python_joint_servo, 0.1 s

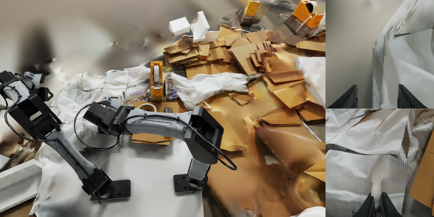R joints 65 91 71 -36 23 54, 229 151 166, 57 31 -76, 16 -95 -27, 9. L joints 42 136 120 -48 27 40, 466 505 88, 59 -8 -81, -9 -100 4, 41. Camera -185 -38 838, 56 -4 -82, -9 -100 -1
right.servo_j([1.140, 1.585, 1.245, -0.629, 0.399, 0.942])
right.gripper.move(0.009)
left.servo_j([0.736, 2.370, 2.086, -0.842, 0.473, 0.696])
left.gripper.move(0.041)

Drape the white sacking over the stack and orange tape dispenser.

right.servo_j([1.137, 1.554, 1.229, -0.642, 0.413, 0.930])
right.gripper.move(0.000)
left.servo_j([0.736, 2.380, 2.103, -0.852, 0.474, 0.692])
left.gripper.move(0.042)
